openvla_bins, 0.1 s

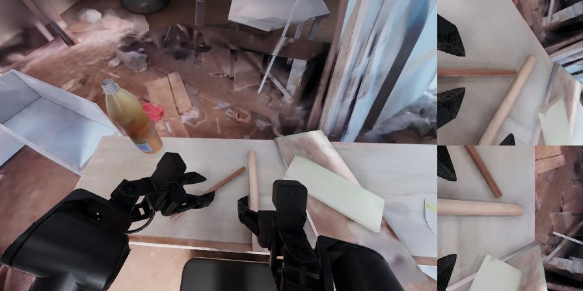R 132 145 483, 8 -20 98, 100 3 -8, 95. L -32 128 519, 63 4 78, 56 67 -49, 46. Camera 560, -6 -55 -83

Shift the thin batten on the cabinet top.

128 128 128 128 128 128 255 128 128 128 128 128 128 118
